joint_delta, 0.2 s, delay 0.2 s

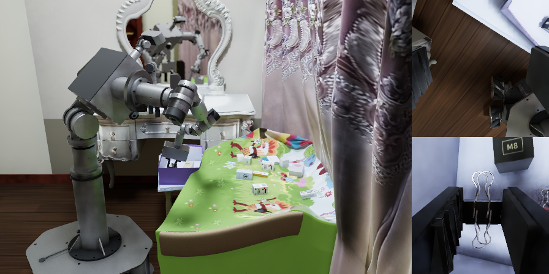R joints 5 97 28 -32 52 50 3, 292 156 -24, -1 43 -90, 81 -53 -26, 28. L joints 3 61 -89 -111 -38 147 -42, 351 451 212, -1 0 -100, 3 -100 0, 72. Camera -655 -1512 852, 55 76 -34, 81 -58 0

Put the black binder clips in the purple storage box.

R494512516541504478468499 L498504504500501501497500
